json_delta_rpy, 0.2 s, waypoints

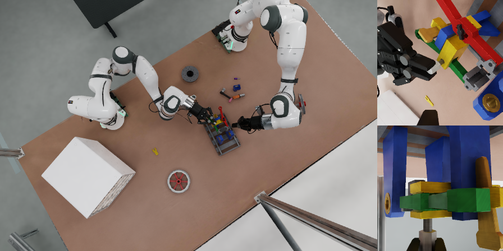R 412 9 156, 90 37 -21, -37 93 3, 15. L 500 81 236, -44 -65 -61, 66 22 -72, 0. Camera 547 -258 1466, -16 9 -98, 56 83 -1

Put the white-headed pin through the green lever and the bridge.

{"right": {"position": {"x": -2.9, "y": -0.6, "z": -15.4}, "rotation": {"roll": -1.3, "pitch": -0.1, "yaw": -0.4}, "grip": 0.00}, "left": {"position": {"x": 0.0, "y": 0.1, "z": 0.0}}}
